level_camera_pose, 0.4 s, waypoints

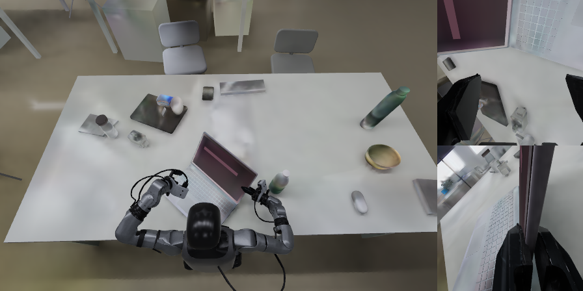R 139 1053 353, -82 15 55, 53 57 63, 8. L -186 926 345, 24 83 50, -47 55 -69, 78. Camera 1189, 1 87 50, 100 -1 0
R535763338418515555553557563008 L453732336524583550453555431078

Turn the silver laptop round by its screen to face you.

R536760342417512554551554567000 L454731337521584550448553433079
